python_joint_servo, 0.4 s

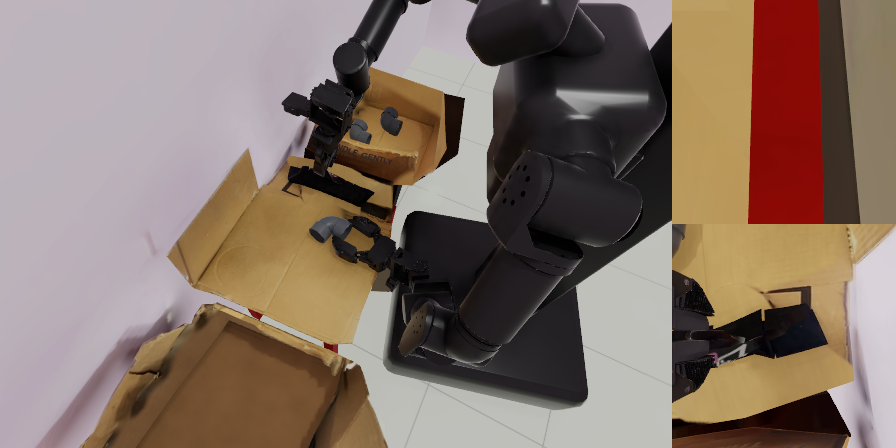R joints -84 -43 111 -108 -157 -3 -64, 407 -128 190, 11 -1 -99, -33 -94 -3, 8. L joints -19 29 -97 -66 -156 49 -51, 326 17 115, 89 -44 -10, 44 90 0, 58. Camera 231 543 1031, 11 -51 -86, -98 -21 0
right.servo_j([-1.475, -0.747, 1.938, -1.887, -2.741, -0.047, -1.113])
right.gripper.move(0.008)
left.servo_j([-0.326, 0.502, -1.696, -1.152, -2.716, 0.854, -0.892])
left.gripper.move(0.058)

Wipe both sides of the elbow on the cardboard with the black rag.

right.servo_j([-1.413, -0.657, 1.904, -1.701, -2.732, 0.015, -1.079])
right.gripper.move(0.000)
left.servo_j([-0.322, 0.540, -1.703, -1.214, -2.744, 0.836, -0.924])
left.gripper.move(0.079)
